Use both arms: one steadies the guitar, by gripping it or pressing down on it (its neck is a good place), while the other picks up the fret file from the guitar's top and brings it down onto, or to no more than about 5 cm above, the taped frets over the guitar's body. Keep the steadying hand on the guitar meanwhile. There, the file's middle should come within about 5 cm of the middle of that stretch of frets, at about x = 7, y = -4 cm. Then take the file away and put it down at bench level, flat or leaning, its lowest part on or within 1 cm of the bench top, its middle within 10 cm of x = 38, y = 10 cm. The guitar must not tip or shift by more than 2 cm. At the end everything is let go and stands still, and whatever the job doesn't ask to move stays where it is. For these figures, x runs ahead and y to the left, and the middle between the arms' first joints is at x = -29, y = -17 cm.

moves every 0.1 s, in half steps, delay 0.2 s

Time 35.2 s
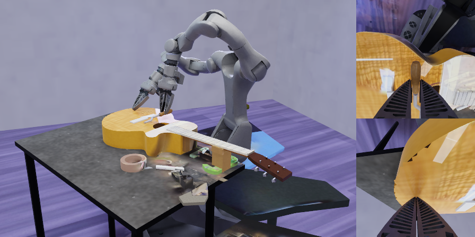C521 R438677757441568458558500419000e523647850 L481670722483597481573500432020e545544683

R504508501 L500492500e518486519
R506508502 L495488502
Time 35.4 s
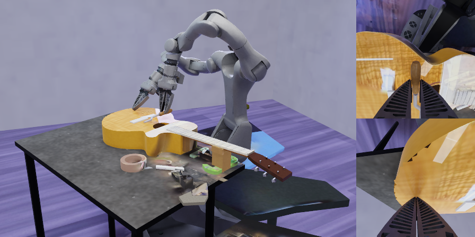C521 R438677757441568458558500419000e523647850 L481669722483597481573500432020e546544684

R506508502 L497490503
R504508501 L497492501
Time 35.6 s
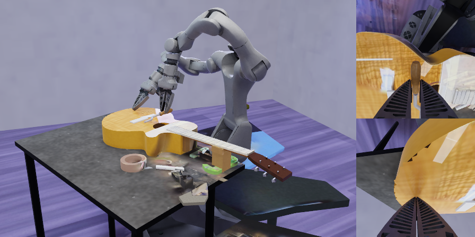C521 R438677757441568458558500419000e523647850 L481668722483597481573500432020e547543685

R504508501 L500492500
R506508502 L499492502e516490514
